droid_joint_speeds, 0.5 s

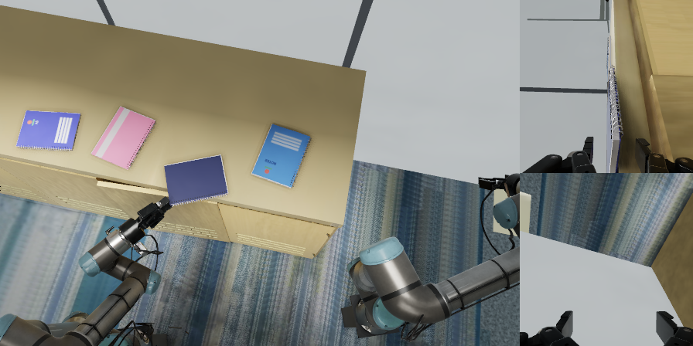R joints 15 -97 91 -92 -62 -70, 370 -861 405, 48 0 -88, 3 100 2, 88. L joints 57 -93 138 -225 -113 -90, 433 228 408, 56 -83 0, 0 0 -100, 48. Camera 6 -21 1753, 34 -5 -94, -14 -99 0

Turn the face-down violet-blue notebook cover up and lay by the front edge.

[0.00, 0.00, 0.00, 0.00, 0.00, 0.00, 0.00, -0.04, 0.05, -0.05, 0.00, 0.05, -0.01, 0.92]
